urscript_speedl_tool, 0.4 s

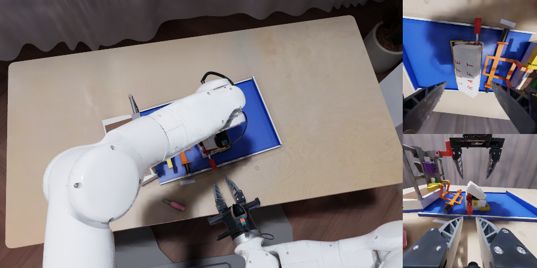R 58 955 167, -38 25 89, 92 1 39, 26. L 10 879 332, -11 97 23, -92 -1 -40, 85. Camera 999, 0 95 32, 100 0 0

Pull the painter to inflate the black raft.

speedl(in_tool([0.000, 0.000, 0.000, 0.00, 0.00, 0.00]), a=5) # right
rq_move(177) # right
speedl(in_tool([-0.010, -0.049, -0.066, 0.00, 0.00, 0.00]), a=5) # left
rq_move(0) # left
